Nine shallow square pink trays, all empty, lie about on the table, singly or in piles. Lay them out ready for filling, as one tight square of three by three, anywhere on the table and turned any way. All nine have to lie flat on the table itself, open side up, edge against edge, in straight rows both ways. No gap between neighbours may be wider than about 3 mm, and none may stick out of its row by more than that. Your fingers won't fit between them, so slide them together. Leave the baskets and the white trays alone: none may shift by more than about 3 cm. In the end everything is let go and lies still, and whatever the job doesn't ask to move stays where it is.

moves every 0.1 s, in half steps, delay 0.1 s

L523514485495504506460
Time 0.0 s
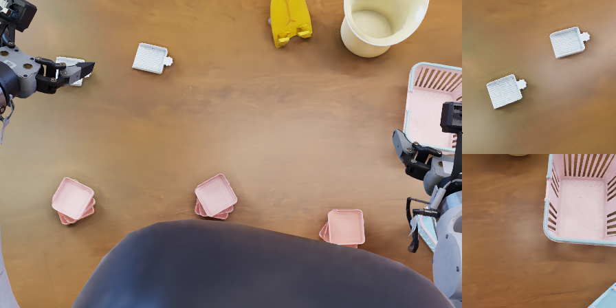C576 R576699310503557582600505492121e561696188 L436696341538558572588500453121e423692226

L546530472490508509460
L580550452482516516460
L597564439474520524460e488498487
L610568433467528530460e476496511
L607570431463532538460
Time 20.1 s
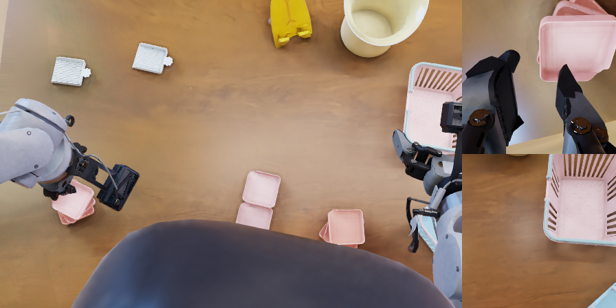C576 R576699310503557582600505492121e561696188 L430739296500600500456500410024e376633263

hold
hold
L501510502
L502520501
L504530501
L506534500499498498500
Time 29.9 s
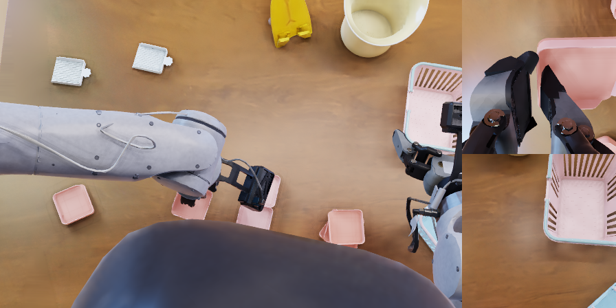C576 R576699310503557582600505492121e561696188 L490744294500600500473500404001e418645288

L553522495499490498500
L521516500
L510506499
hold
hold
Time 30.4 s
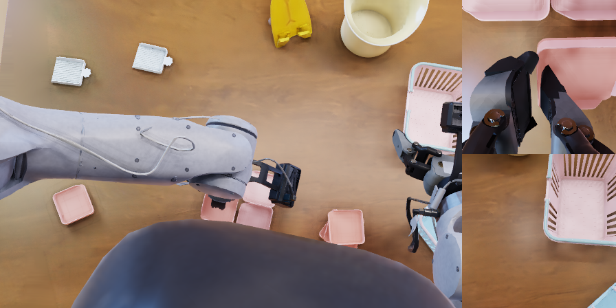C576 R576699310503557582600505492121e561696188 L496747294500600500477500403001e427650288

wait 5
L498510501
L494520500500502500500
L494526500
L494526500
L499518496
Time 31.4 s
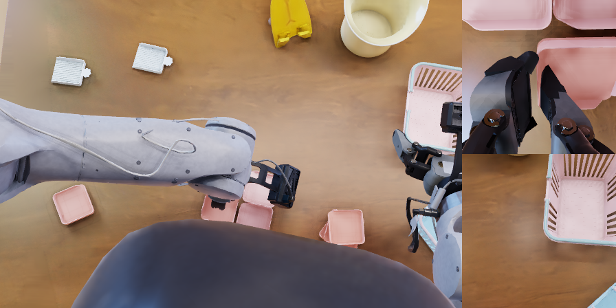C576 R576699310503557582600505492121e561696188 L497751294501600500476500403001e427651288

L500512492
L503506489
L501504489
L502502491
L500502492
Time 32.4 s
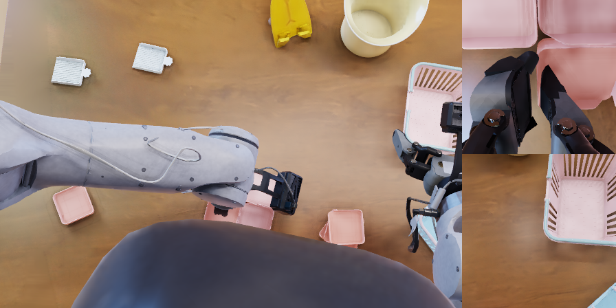C576 R576699310503557582600505492121e561696188 L498752291501600500476500403001e429653287

L498498499501500502524
L498482499501500502518
L498468501
L466462506499496498500
L430462510500490500500
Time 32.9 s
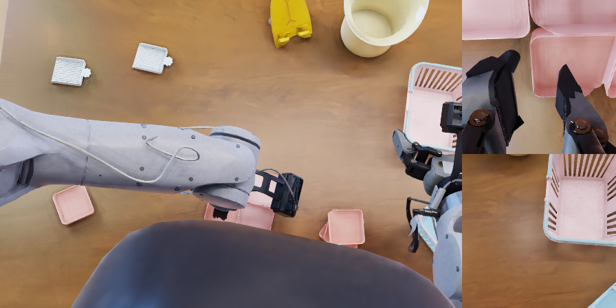C576 R576699310503557582600505492121e561696188 L496747290501600499476500403023e423650287

L393472510501482502500
L381476507500476500500
L371484508500470500500e376482455
L371488506500466500500e381482443
L370494504500462500500
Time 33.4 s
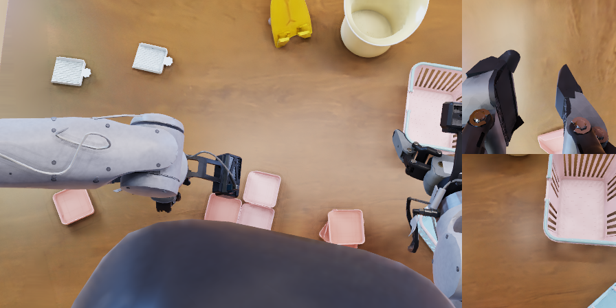C576 R576699310503557582600505492121e561696188 L467742292500600500499500400023e399644280

L370496504500460500500
L370498504500462500500
L370500504500464500500
L380504504501470502500
L392510502501474502500e452480441
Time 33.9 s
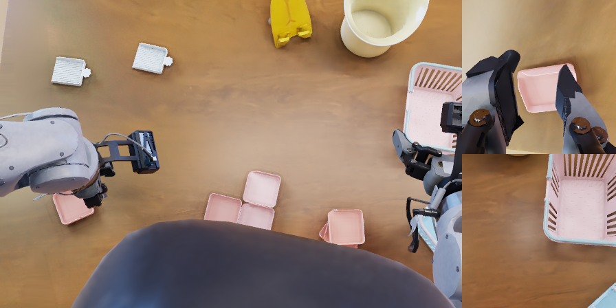C576 R576699310503557582600505492121e561696188 L436742294501600501530500404023e379637266

L425516501498482501500e471492458
L449518502498488501500
L477510500
L489504499
hold
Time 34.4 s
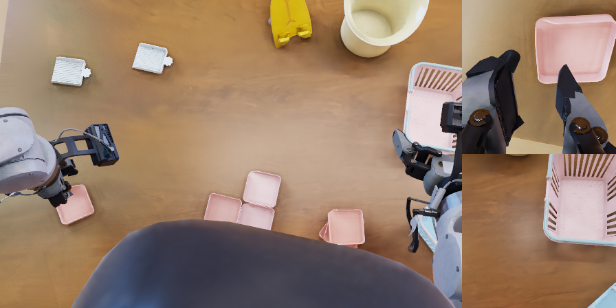C576 R576699310503557582600505492121e561696188 L425745294501600500538499407023e374635259

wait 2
L496510501500496500500
L496520501500494500500
L498530499
L499534498500496500500
L499528498
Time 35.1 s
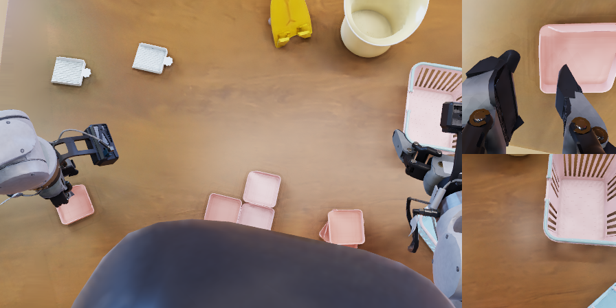C576 R576699310503557582600505492121e561696188 L425750295501600500541500409023e375636260

L499518496
L501510498
L499506498
L502502499500500500477
L500500500500500500477
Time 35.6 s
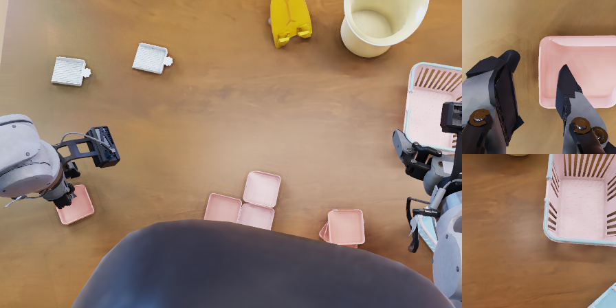C576 R576699310503557582600505492121e561696188 L425752294501600500542500409014e376638261

L500486500500500500487
L499472498
L538462508500504500500
L576460518500508500500
L618468526501520498500
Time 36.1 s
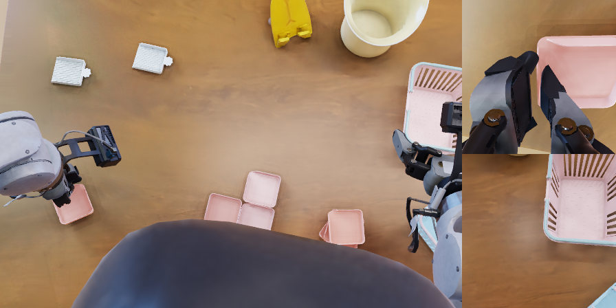C576 R576699310503557582600505492121e561696188 L431747295499600499540499408001e379639263

L631478527501526498500
L639484526501532498500e574554555
L637486529501536498500e584554553
L639492526501538498500
L636496525501540498500
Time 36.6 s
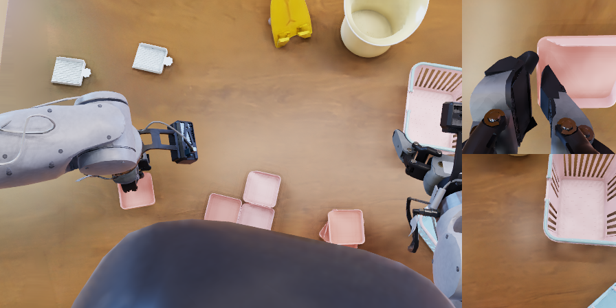C576 R576699310503557582600505492121e561696188 L463744300500600499511499401001e397648276

L637496527501538498500
L633500526500536500500
L623506523502532501500
L612508521502526499500
L577514515500516500500
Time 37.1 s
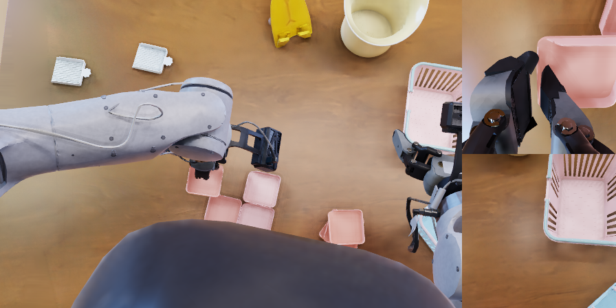C576 R576699310503557582600505492121e561696188 L494745306501600499481499402001e422654285

L550516513500508500500
L519512507
L507504502
hold
hold
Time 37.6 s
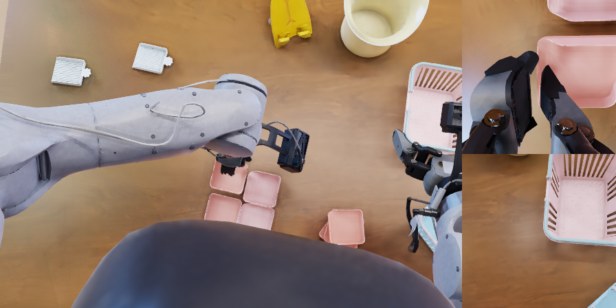C576 R576699310503557582600505492121e561696188 L500747308501600499477499403001e432655286

hold
L498510501
L494522502
L492528500
L496526499
L501518496
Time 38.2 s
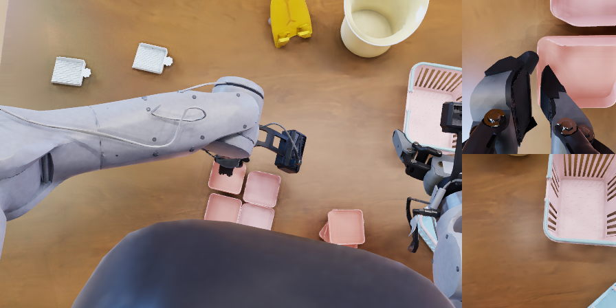C576 R576699310503557582600505492121e561696188 L499751308501600499477500403001e432656286

L502510493
L504504491
L504502493
L504502491
L504502493
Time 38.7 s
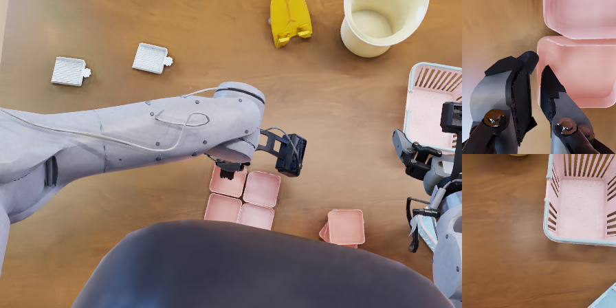C576 R576699310503557582600505492121e561696188 L500752307501600500477500403001e433657285

L502502493
L500502494
R494508495497494497460 L500502494
R489514491494490495460 L501502496
R480528483488478489460 L499500496501502502524
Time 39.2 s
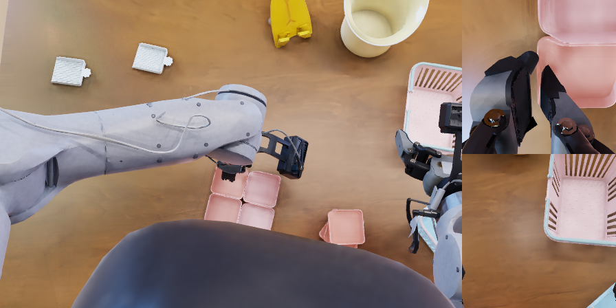C576 R575700309502558582600504495089e563696187 L501752306501600500477500403001e433657285

R474536476485468484460 L499498496501502502524
R473546470479458479460 L499482498500500500518
R468552468476452476461 L500468500
R470554467473446470477 L469454509
R468552468472442469490 L439448513
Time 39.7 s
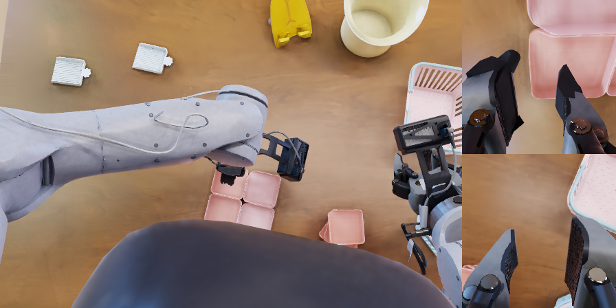C576 R566711301484573566593488535026e575692188 L499748305500600499476499403023e428655285

R473550470472438467500e595464541 L402452522502500499540
R471552471469436465500e599456555 L388456522502500499540
R479552471469434463500 L377462521502498499540
R475550472469434465500 L379464521502498499540
R476550474472438467500e553456581 L375470522500498500540
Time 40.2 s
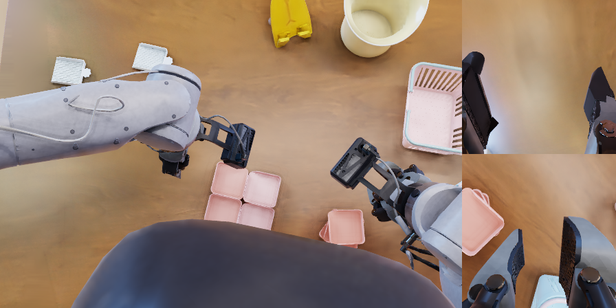C576 R557725292480593531552483584025e593684200 L471738309500600499476499403080e405647283

R472548477472440469500e566434589 L375474522500498500540
R488544479477446469500 L385482521502498499525
R494538485479452471500 L397488517502498501512
R492534488481462478500e518448578 L429498512
R496526495486468481500 L453508510
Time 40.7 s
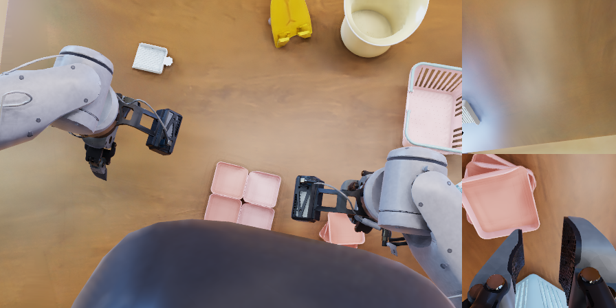C576 R551736285493600504507497600025e601673218 L445735313500600500477500403120e388639275

R502518499492480488500 L478508504
R496514499496488493500 L488504501
R498508499e506480519
Re508480514
R507498504
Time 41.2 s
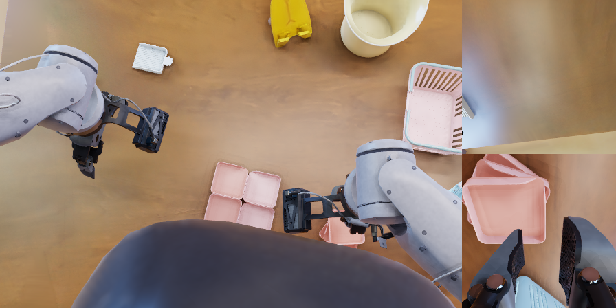C576 R550739285499600499497501600025e601669226 L443736313500600500477500403120e386639273

R505500503
hold
hold
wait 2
R502510499
R502520499
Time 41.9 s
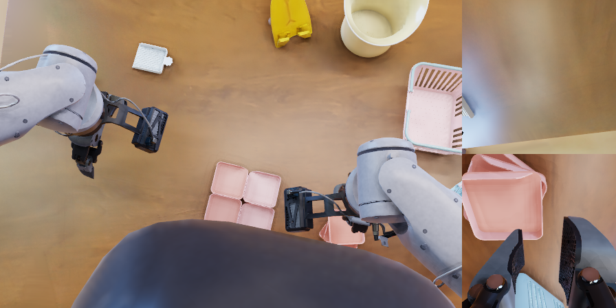C576 R551740285499600500497500600025e602667227 L442736313500600500477500403120e386639273

R501530496
R498534494e506484513
R496528495e509476518
R509514504
R506506505
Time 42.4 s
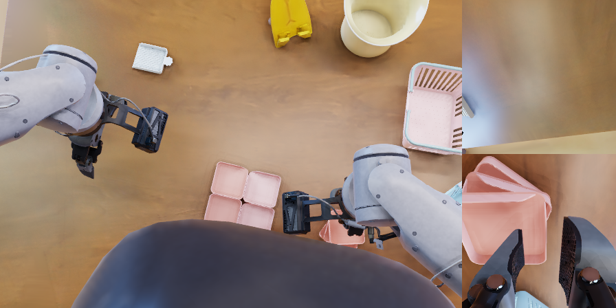C576 R551746285499600499497501600025e602665229 L442736313500600500477500403120e386639273

R500504500
R500502500500498500475e509472518
R498502501500498500475e511464522
R507482504501500498487
R505468503
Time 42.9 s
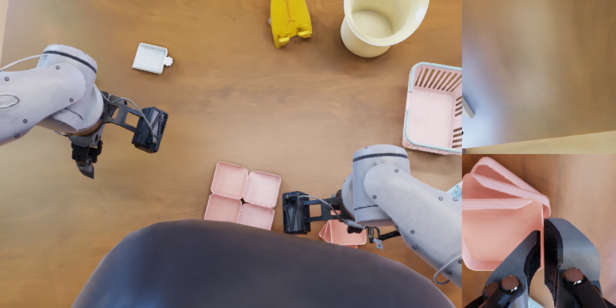C576 R552746284500600499497501600001e603661231 L442736313500600500477500403120e386639273

R471464486501506502500
R445468474501510502500e499476525
R410486455501514502499e483488534
R398500449502520499499
R398516444501520502499
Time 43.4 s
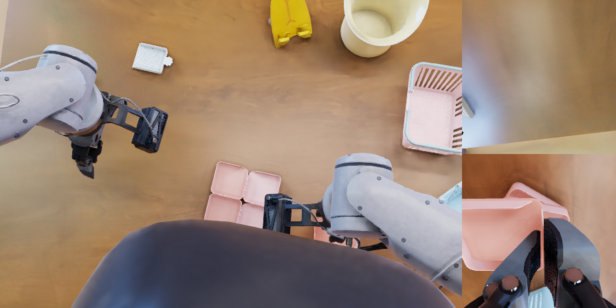C576 R538741278501600500511500599001e601660235 L442736313500600500477500403120e386639273

R408526448499520504499
R440528465499516502499e471502529
R462528478499510502499e480488533
R491514498
R498506501
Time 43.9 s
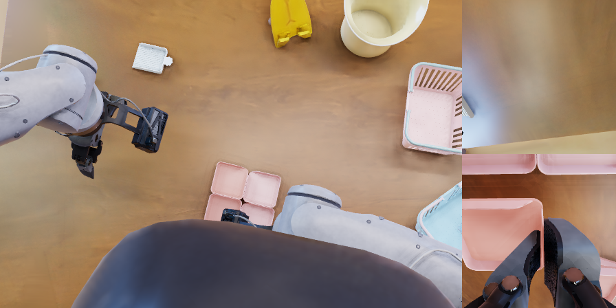C576 R525746270499600499524502597001e595664239 L442736313500600500477500403120e386639273

hold
hold
hold
hold
hold
hold
